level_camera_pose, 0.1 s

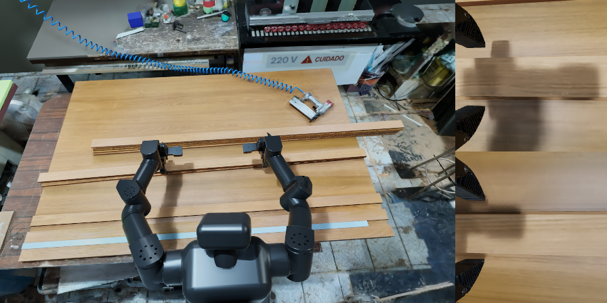R 197 1367 733, -1 99 11, -8 -11 99, 77. L -367 1362 692, -1 100 9, 8 9 -99, 77. Camera 1424, 0 87 50, 100 0 0
R549842433499599511492489599077 L408840423499600509508509401077

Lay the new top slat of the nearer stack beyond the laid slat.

R549841434499599512492488599078 L408841423499600508508508401078
